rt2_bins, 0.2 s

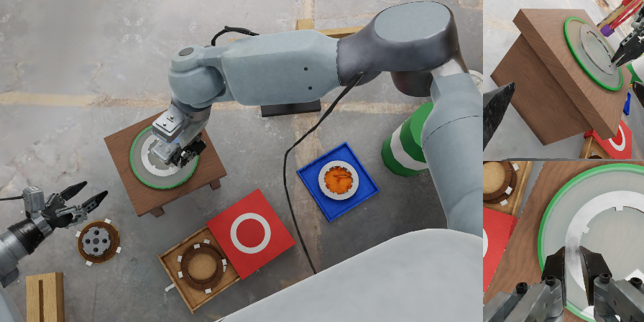R 404 56 189, -17 30 -94, 86 50 0, 14. L 425 242 201, 33 -88 -35, -57 -48 66, 101. Camera 123 30 1200, 22 -10 -97, -40 -92 0

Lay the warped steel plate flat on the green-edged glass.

0 128 128 128 128 128 128 255 128 128 128 128 128 128 0
